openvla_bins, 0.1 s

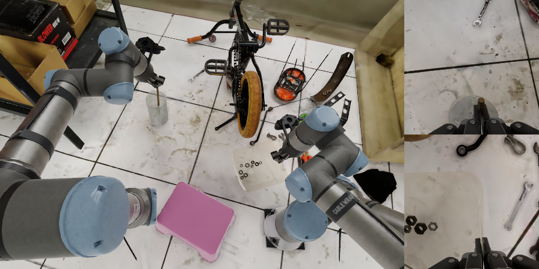R 295 95 927, -9 45 89, 96 -20 21, 5. L -177 -192 942, 19 18 97, 92 30 -24, 5. Camera 978, 2 -47 -88

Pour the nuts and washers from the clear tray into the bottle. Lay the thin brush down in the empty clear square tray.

127 127 125 129 128 126 1 128 127 125 128 128 128 0
